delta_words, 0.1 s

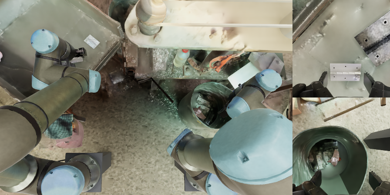R 393 888 131, -7 99 -15, -63 -16 -76, 87. L -323 856 368, -4 97 25, -98 0 -18, 70. Camera 1351, 2 98 19, 100 -2 0

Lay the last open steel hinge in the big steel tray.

R right 0 tipaway 0 open 1 L up 5 tipaway 0 open 9
